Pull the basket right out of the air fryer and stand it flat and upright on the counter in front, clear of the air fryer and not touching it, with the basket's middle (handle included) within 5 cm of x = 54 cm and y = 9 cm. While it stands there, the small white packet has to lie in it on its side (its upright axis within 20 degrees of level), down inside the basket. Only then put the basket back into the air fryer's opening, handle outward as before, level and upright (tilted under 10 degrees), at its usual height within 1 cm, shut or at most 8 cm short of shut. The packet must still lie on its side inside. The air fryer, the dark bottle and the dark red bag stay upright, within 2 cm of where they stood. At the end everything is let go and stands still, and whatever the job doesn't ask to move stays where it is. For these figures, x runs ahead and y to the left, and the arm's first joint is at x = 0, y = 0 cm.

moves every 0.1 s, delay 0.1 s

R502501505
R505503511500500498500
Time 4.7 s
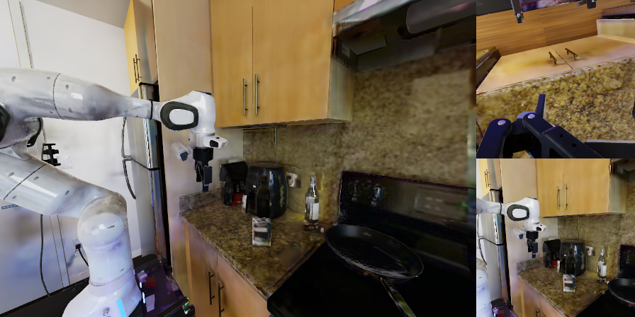C508 R462554406489599513456483588087e361492345

R512507527501499496500
R519510542502498493500
R525515560502498491500
R530519571503498490500
R533521578503498490500
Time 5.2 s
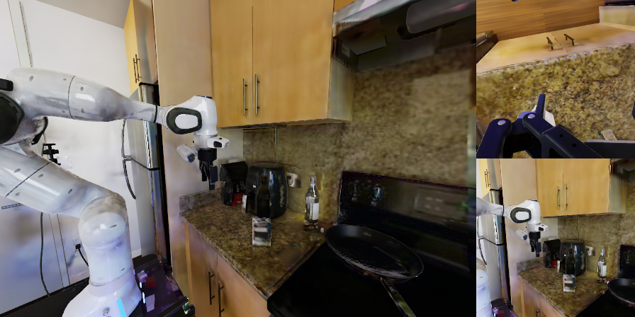C508 R468556418497599515452485587087e365489347

R535522580503498490500
R537522580503498490500
R538520581503498489500
R540518582503498489500
R540517583503498489500
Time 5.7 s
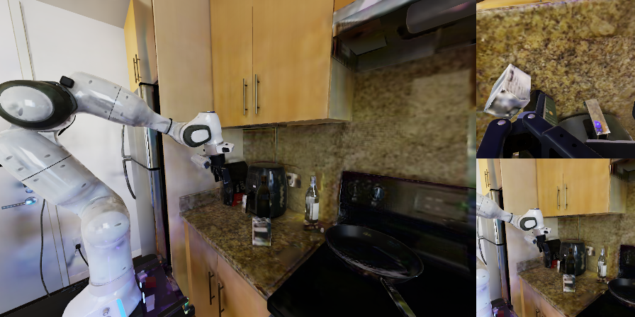C508 R480565446511598519446490584087e379482359

R541517584503497489500
R542517584502497489500
R544518583502497488500
R544518584502498488500
R541517578502498489500
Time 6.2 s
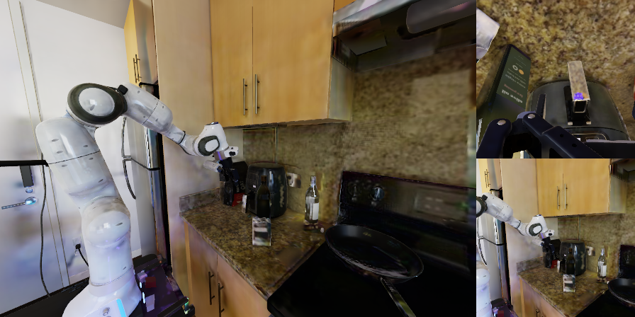C508 R492571475525594524442495581087e395480376

R538515572502498490500
R531510556502499493500
R525505542502499495500
R517500526501500497500
R511496515
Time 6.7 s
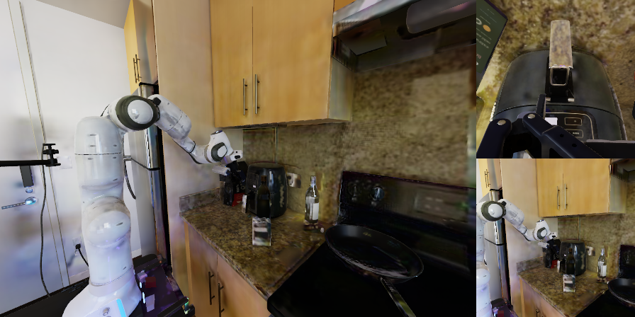C508 R502578495533591526439499579087e409483391

R507494508
R505494505
R504495504
R503497503
R501499502
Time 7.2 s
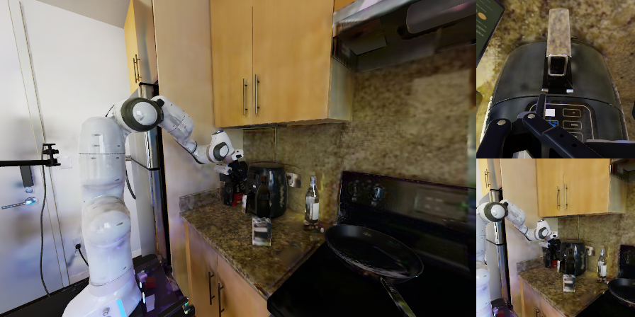C508 R504577498534590527439499579087e411484393

hold
hold
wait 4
R503504498
R506509498
R514522496500500500487
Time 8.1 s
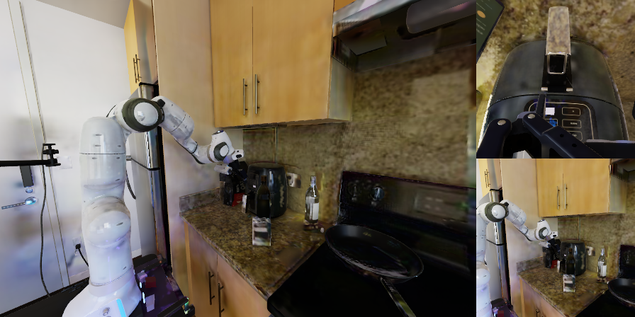C508 R504577499534590526439500580087e412485393

R523534494500500499487
R532547495501499499481
R537555497501499499490
R535557504501499499492
R532555511
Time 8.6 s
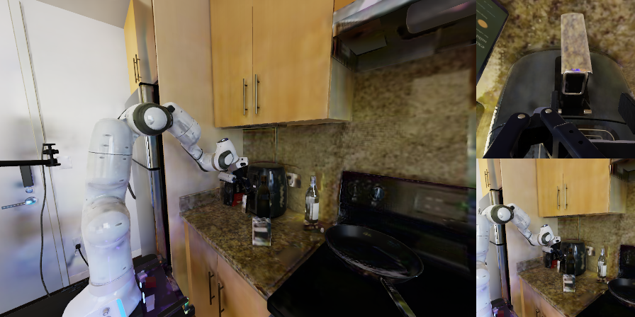C508 R511591496533591525440500580065e419488398

R525541514502498498500
R519529513502498498500
R513514509502499498500
R510503505
R507497503
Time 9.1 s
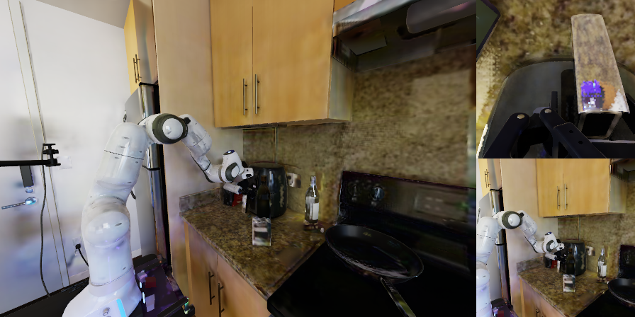C508 R517605499533591525440500580066e428495405

R506496501
R504497500
R504498499
R503499499
hold
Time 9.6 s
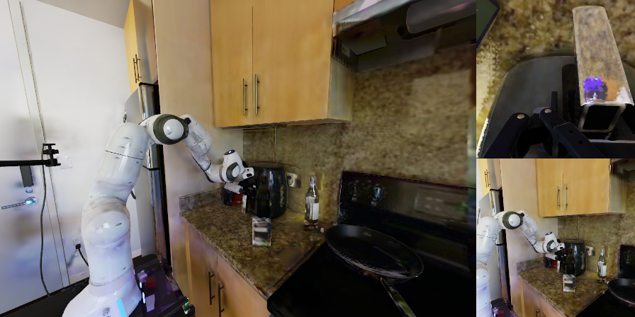C508 R518604500534590526440500580066e428495406

hold
hold
R498501499
R498501499
R499500498
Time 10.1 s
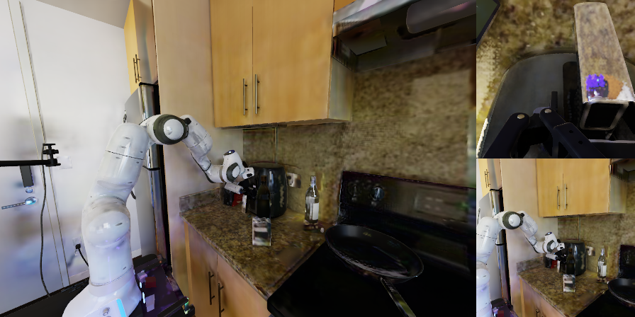C508 R519605500535590527440500580066e428495406

R499500498
R499500498
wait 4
R500498499500500500460
R500498499500500500460
R500498499500500500460
R499498499500500500460
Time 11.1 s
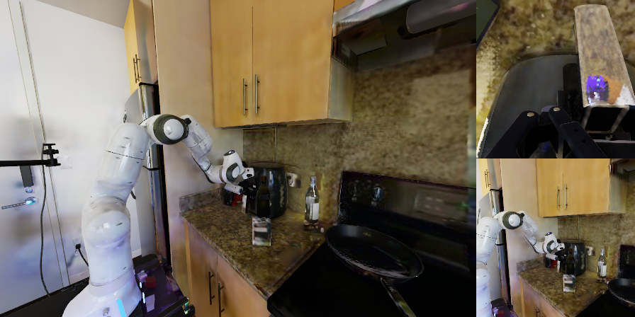C508 R519605500534590527439500579048e428495406

R499498499500500500460
R499499499500500500466
R500499498500500500468
R500499498500500500468
R500499498500500500468
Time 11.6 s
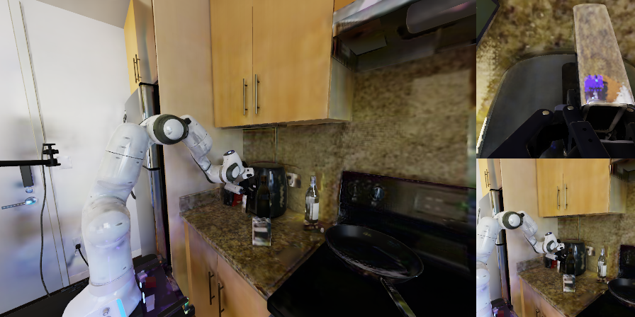C508 R518605500535590527439500579032e428495406

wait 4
R493498494
R487498489
R477497484500502500490
R468496480499504500490
R460496478499506500490
R455495478500507500490
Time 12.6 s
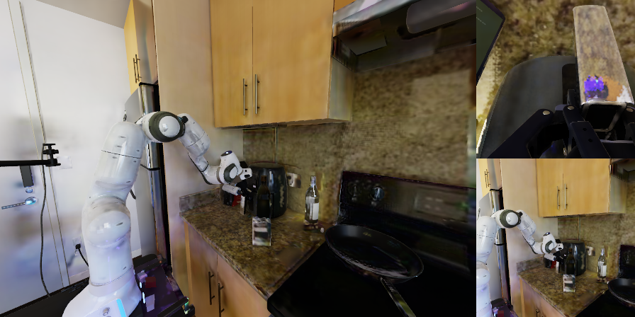C508 R514605496535590526440500580032e425493404

R459495486500509501490
R465494493501511501490
R472493500501512500490
R478492505501514500490
R481492508501514500490
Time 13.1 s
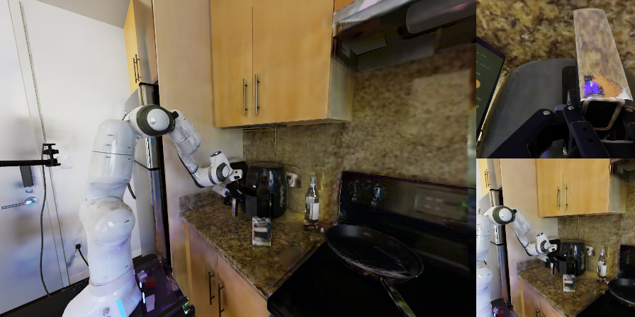C508 R502606492537590523447500585031e418488400

R483491510501515500490
R484491507500514499490
R484491504500512499490
R484490499500509499490
R483490495500507499490
